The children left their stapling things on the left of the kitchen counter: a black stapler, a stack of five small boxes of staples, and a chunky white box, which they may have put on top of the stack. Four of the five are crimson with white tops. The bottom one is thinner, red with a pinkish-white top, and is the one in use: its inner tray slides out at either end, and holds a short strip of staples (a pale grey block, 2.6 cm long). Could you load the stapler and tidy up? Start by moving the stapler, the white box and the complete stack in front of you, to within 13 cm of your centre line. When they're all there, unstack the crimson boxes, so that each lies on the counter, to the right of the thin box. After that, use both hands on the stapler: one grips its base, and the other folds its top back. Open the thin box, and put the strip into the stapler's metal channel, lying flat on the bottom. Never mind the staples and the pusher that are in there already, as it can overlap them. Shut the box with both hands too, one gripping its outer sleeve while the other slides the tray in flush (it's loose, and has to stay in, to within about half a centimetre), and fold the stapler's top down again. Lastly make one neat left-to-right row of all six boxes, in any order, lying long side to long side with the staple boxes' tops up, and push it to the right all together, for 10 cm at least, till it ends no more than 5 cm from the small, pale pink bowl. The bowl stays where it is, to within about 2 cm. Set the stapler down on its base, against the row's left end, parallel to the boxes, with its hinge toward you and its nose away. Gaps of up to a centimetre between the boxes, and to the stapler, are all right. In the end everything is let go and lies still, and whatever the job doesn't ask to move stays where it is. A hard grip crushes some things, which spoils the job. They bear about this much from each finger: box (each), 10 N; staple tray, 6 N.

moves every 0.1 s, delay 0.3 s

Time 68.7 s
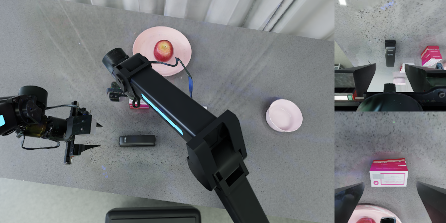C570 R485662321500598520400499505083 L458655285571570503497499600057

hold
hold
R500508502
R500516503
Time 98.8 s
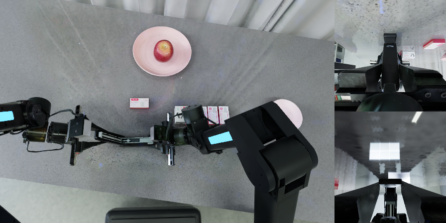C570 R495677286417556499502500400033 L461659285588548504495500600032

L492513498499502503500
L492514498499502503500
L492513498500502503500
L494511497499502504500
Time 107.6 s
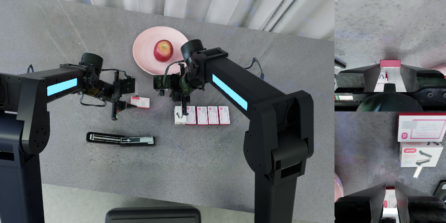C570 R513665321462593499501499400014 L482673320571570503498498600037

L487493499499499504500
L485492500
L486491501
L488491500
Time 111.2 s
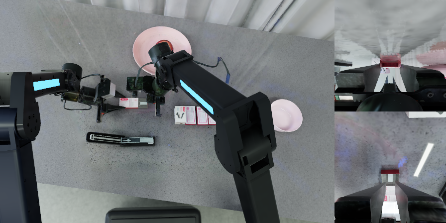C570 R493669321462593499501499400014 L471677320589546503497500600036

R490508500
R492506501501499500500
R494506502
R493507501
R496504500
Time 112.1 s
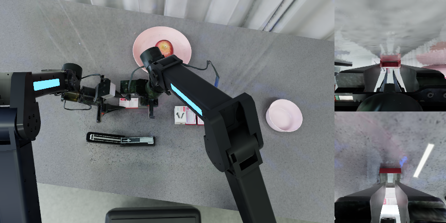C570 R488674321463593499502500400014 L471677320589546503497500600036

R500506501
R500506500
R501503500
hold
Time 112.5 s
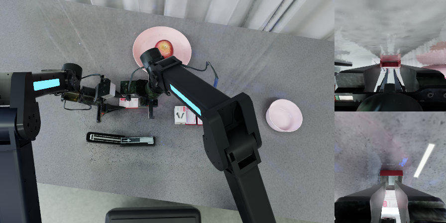C570 R488675321463593499502500400014 L471677320589546503497500600036

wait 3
R501501500500500500495
R501501500500500500495
R500500500500500500494
hold
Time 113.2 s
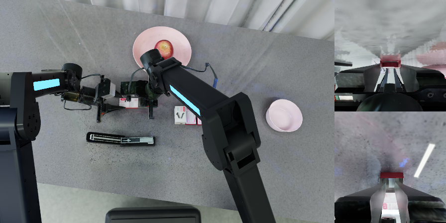C570 R488676321463593499502500400013 L471677320589546503497500600037

hold
hold
hold
R500492500
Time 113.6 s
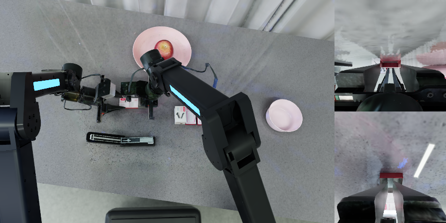C570 R488677321463593499502500400007 L471677320589546503497500600037

R500484500
R500479500
R500476501
R500484500
R500492499
R500496499
R500497500
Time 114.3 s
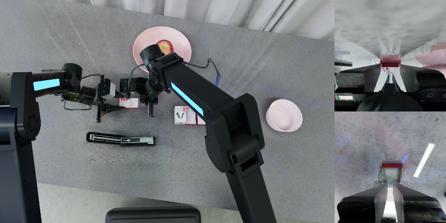C570 R488671321463593499502500400007 L471677320589546503497500600037

R499497500
R499497500
R499497500
R499498500
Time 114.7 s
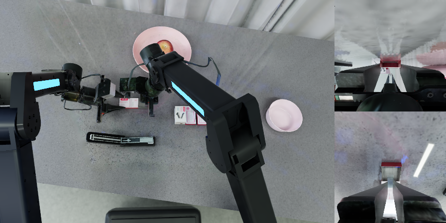C570 R488670321463593499502500400007 L471677320589546503497500600037

hold
hold
hold
R498493488
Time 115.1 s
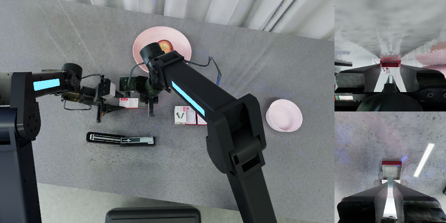C570 R488669321463593499502500400007 L471677320589546503497500600037

R497486477500500499500
R494486469500500498500
R493492466
R495497464500501498500
R496498467501501498500
R495499472
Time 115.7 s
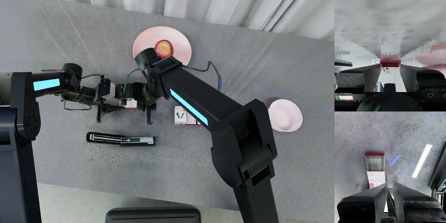C570 R487665312464593498503499400007 L471677320589546503497500600037

R495500477501501499500
R497501482
R497501486501501499500
R498501489
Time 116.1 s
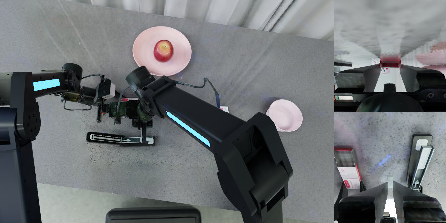C570 R484664298467594498503499400007 L471677320589546503497500600037

R498501491
R499501493
R499501494501500499500
R499501494
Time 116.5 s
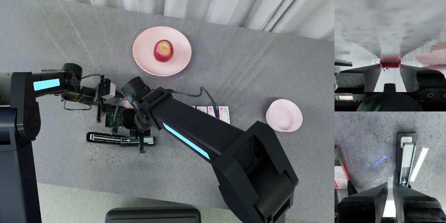C570 R483664292468595498502499400007 L471677320589546503497500600037

R499500493
R499500493
R499500496
hold
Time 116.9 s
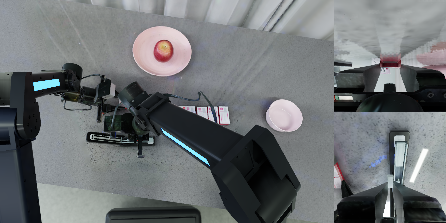C570 R483665289469595499502499400007 L471677320589546503497500600037

hold
hold
R500504499
R500506496
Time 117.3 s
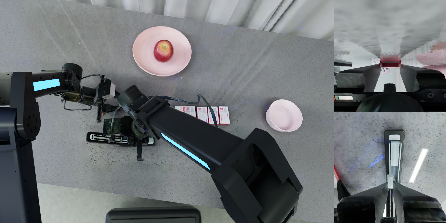C570 R483665288470595499502499400007 L471677320589546503497500600037

R500507495
R500507497
R499507499
R499508499
R500509499
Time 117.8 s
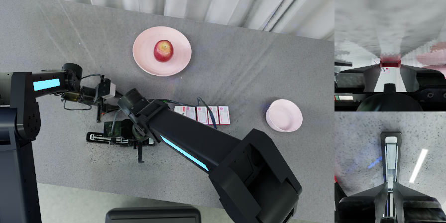C570 R483667286470595499502500400007 L471677320589546503497500600037

R501507499
R501504500
R501503500
R501503500
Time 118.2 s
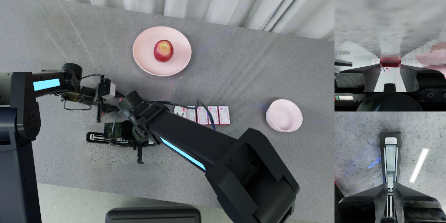C570 R482669286469595499502500400007 L471677320589546503497500600037

R501503500
R501502500
hold
hold
hold
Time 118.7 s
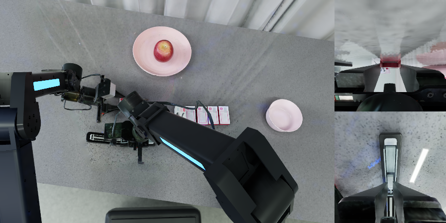C570 R482669286469595499502500400007 L471677320589546503497500600037

R500501500500500500505
R500501500500500500505
hold
hold
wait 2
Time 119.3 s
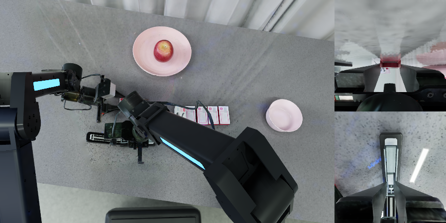C570 R482669286469595499502500400011 L471677320589546503497500600037

R502489503
R503478506500500501500
R507484519500500505488
R509495530500499509488
R512504533499499509500
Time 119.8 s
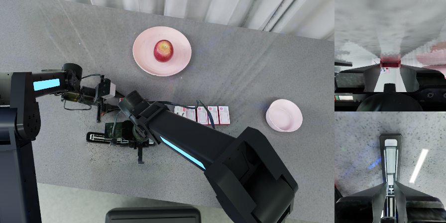C570 R483668287470595499502499400011 L471677320589546503497500600037

R510505532500499509500
R506504532500498510500
R506504533500498511500
R508504531500498510500
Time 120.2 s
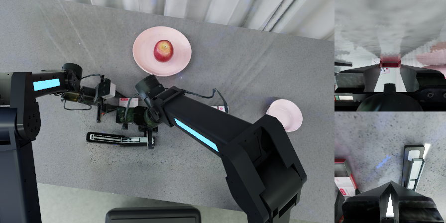C570 R489667298463593499500499400000 L471677320589546503497500600037

R506503526500498509500
R504502521500498508500
R502501516499498507500
R501500512499498505500
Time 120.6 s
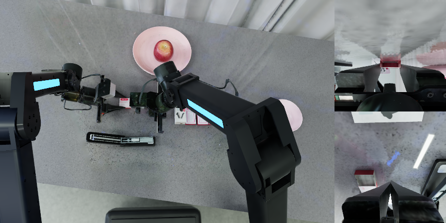C570 R494671310453588500500500400000 L471677320589546503497500600037

R500499509499498504500
R500499507499498504500
R500499506499499504500
R500499505499499504500
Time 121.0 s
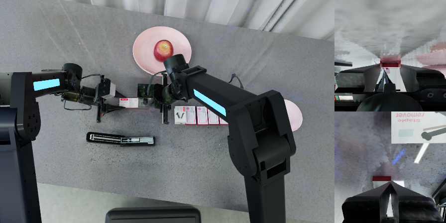C570 R497672317448585500501500400000 L471677320589546503497500600037

R499498505500499504500
R499498505500499504500
R499498505500499503500
R498498503
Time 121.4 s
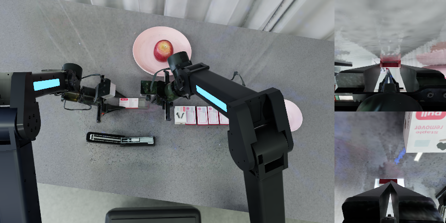C570 R498673320445584500501500400000 L471677320589546503497500600037

R497497500
R497497498
R496497498
R496497498
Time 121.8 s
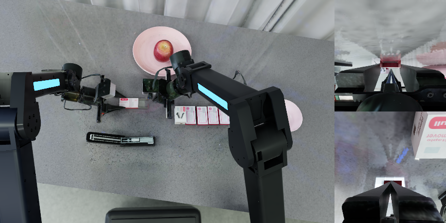C570 R499674322444583500501501400000 L471677320589546503497500600037

R497497499
R497497499
R498498499
hold
hold
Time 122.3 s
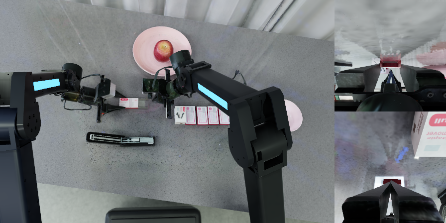C570 R498673322443582499501500400000 L471677320589546503497500600037

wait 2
R499504500
R499508499
R499511499
R499512499500501501500
R496508500
R493504500
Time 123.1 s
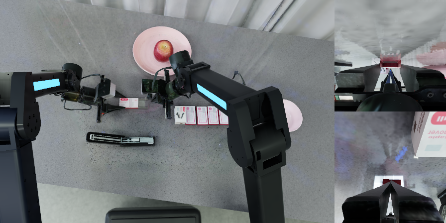C570 R498674321443582499502500400000 L471677320589546503497500600037

R490501500
R489500501
R487501501
R487501501
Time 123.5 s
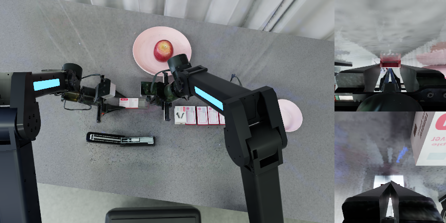C570 R496677321442582499502500400000 L471677320589546503497500600037

R488502501
R494502502
R496503502
R496503502
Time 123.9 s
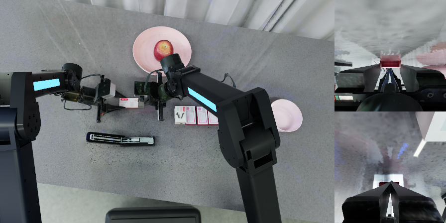C570 R490676321441581499502500400000 L471677320589546503497500600037

R494502502
R493502502
R494502502
R498503501
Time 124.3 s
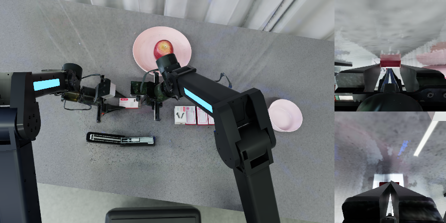C570 R488676321441581499502500400000 L471677320589546503497500600037

R501503501
R501502502
R501502502
R501503502
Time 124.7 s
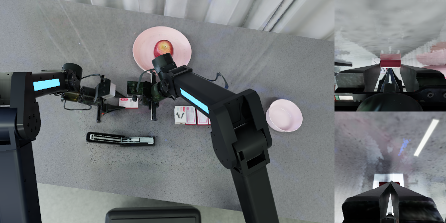C570 R486676321442581499502500400000 L471677320589546503497500600037

R501502501
hold
hold
hold
hold
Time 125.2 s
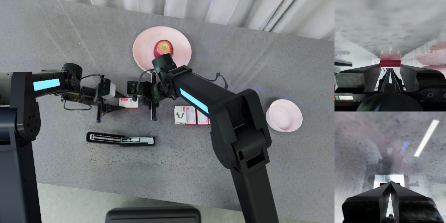C570 R486677321442582499501500400000 L471677320589546503497500600037

R508492496500500501500 L500500501500500500513
R516484492499500502500 L500500500500500500513
R518479483500499506540 L497489501500499498508
R515478475500499509540 L493481501
R510480470501498510540 L491475501
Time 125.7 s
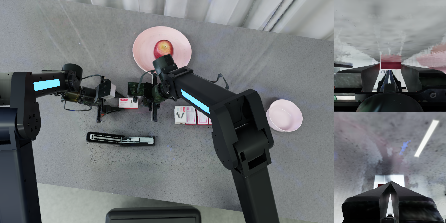C570 R488676319443582499501499400000 L471678320588548502497501600044

R509480471501498511523 L491466495502500498500
R511480471501499512510 L492462488503500498500
R512481472501499512500 L492461485503500498500
R511489471501499512500 L491464482502500498507
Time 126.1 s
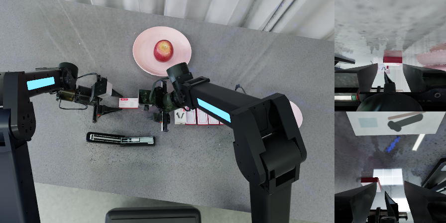C570 R494670309436577498501498400047 L468674318587549502496503600049

R511496470501499513500 L491465479501500498507
R511500470501499512500 L492465479
R508502479502499510500 L491470476
R504505487503498509500 L490475472502500499500
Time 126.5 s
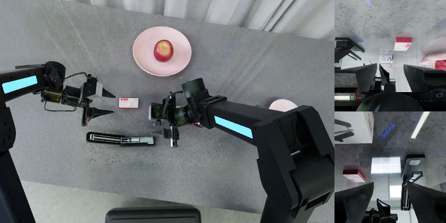C570 R499666296426568498501498400053 L464662312587549502496502600053

R503507491502499507500 L489479471
R502504494501499505500 L489485472
R500499498501499503500 L490492474503500498500
R499497500 L492495478
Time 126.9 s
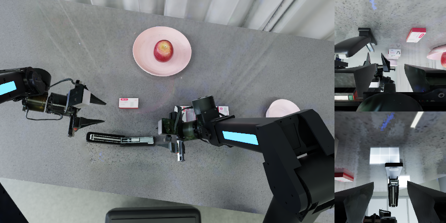C570 R502669288420560498502499400053 L459653301587550502496503600055

R499497499 L494494484503500499500
R499497499 L496493489
R500497499 L497494491
R500498499 L498495493502499498500
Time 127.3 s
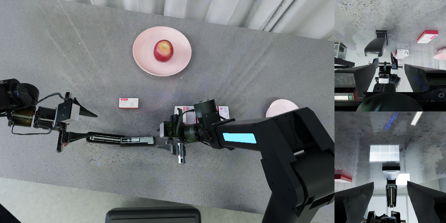C570 R503670287419558498502499400053 L454652291587550502496503600055

L498495495
L499495496502499498500
L499495495
L499495495
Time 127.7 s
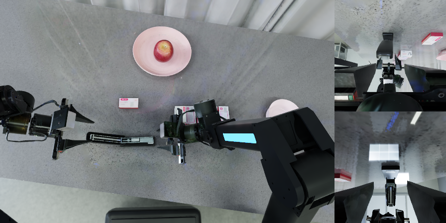C570 R502670286418557498502499400053 L452653287587550502497502600055

L499495497
L500494500
L501493501
L501493502
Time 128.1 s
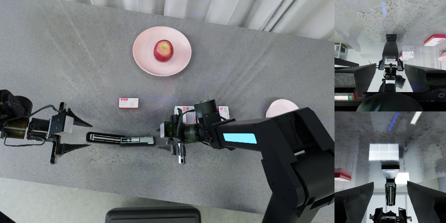C570 R503669286418557498502500400053 L451654284587550502497503600055

L501493502
L502493503
L502493503
L502494502
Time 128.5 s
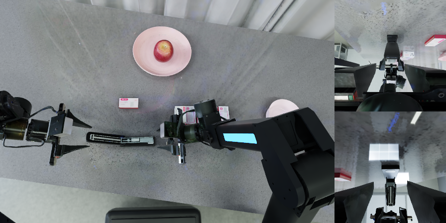C570 R503669286418557498502500400053 L451654284587550502497502600055

L501496502
L501497501
hold
hold
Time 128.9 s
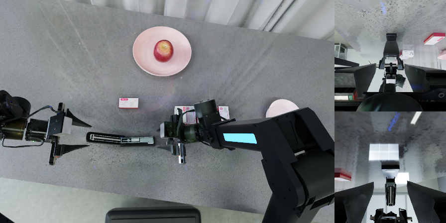C570 R503669286418557498502500400053 L451653284587549503496501600055

hold
hold
R494507500 L505510501
R490512500 L508517501
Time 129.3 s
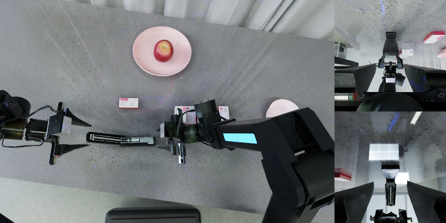C570 R503669286418557498502500400053 L451652284587549503496501600055

R490511500 L507517502
R493510501500501499496 L506515502500500501495
R493509502 L506513502500500500495
R494510501 L505513502
R495508502 L504511502
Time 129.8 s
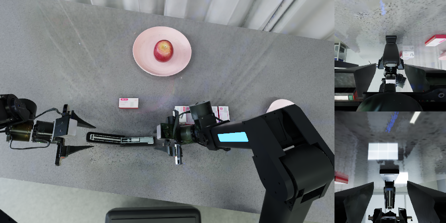C570 R500672286417556497503500400052 L453656284587549503496500600055

R496508502 L504510501
R497506502 L503507501
R497506501 L503506501
R496506501 L504507501
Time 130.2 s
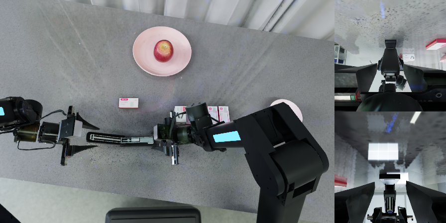C570 R497675286418556497503500400049 L455660284587549503497500600051

R495507501 L505508501
R497505502 L503506501
R499504502 L502504501
R500503501500501499494 L501503500500499500494
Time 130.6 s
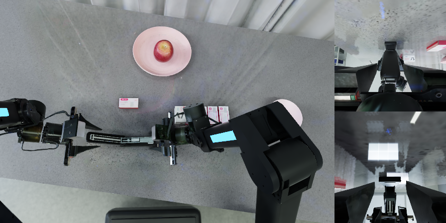C570 R496676286418556497503500400049 L457662284587549503497500600051

R500503501500501499494 L501502500500499500494
R500503501500501499489 L500502501500499500489
R500503501500501499489 L500501501500500500489
R500503500500501499489 L500501501500500500489
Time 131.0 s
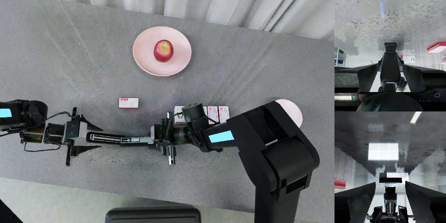C570 R495676286417556497503500400045 L457663284587549503496500600047

R500502500500500499489 L500501501500500500492
R500501500500500499490
R501501500500500499494
R501501500500500500494
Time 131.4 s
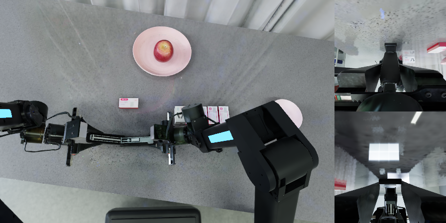C570 R495677286418557498502500400033 L457663284587549504496500600033

R500501500500500500494
R500501500501500500504 L500500500500500500507
hold
hold
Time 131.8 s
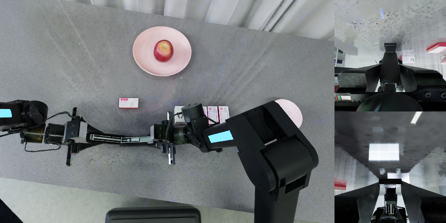C570 R495677286418557498502500400033 L457663285587548504496500600032

hold
hold
L506494500500500502500
L511487500499500504500
L518483501499500504500
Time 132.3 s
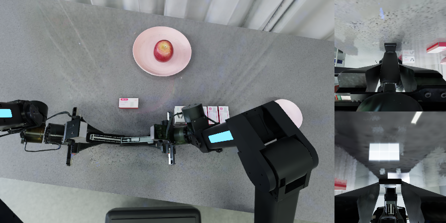C570 R495677287418557498502500400033 L457663285587548504496500600032

L522483500499500502500
L523487500499499503500
L524489500499499503500
L525493500499500503500
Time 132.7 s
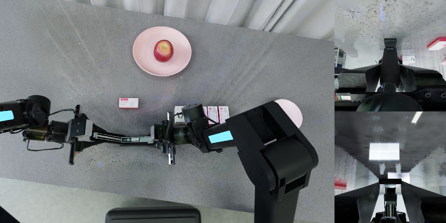C570 R495677287417556498502500400033 L461659285584554503496499600032

L525496500499499504500
L525501500499499504500
L524504501499499504500
L522508501499499504500
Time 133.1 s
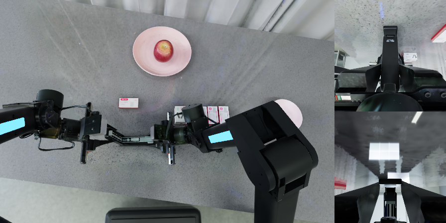C570 R495677287417556498503501400033 L470656285582558503496499600033

L521510501500499505500
L519514501500499505500
L517516501500499505500
L510512501500499503500
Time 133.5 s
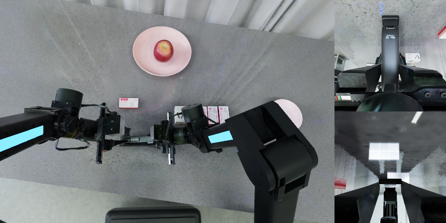C570 R495677286417556498503501400033 L479658285578562503496499600033

L506512501500500503500
L505513500500500503500
L505514500500499504500
L503511500500499504500
